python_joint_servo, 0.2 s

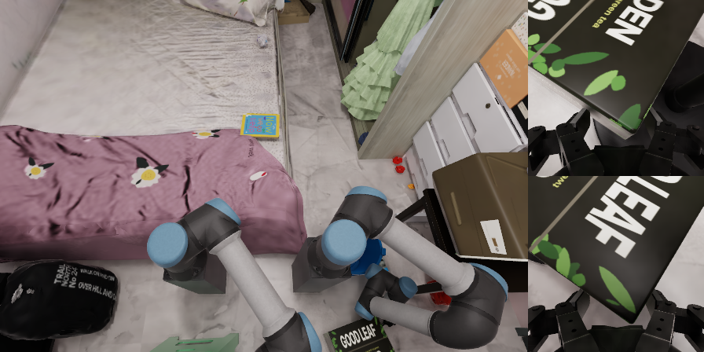R joints 54 10 106 -208 -120 92, -201 -542 114, -42 27 -87, 62 78 -6, 60. L joints -324 11 47 -141 -58 -108, -419 -372 118, 39 -38 -84, -64 -77 5, 60. Camera -188 -16 1557, 47 -1 -88, -2 -100 0
right.servo_j([0.938, 0.179, 1.844, -3.627, -2.090, 1.614])
right.gripper.move(0.060)
left.servo_j([-5.663, 0.195, 0.815, -2.462, -1.008, -1.883])
left.gripper.move(0.060)

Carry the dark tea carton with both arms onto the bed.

right.servo_j([0.940, 0.125, 1.896, -3.606, -2.113, 1.618])
left.servo_j([-5.648, 0.144, 0.857, -2.446, -1.010, -1.875])
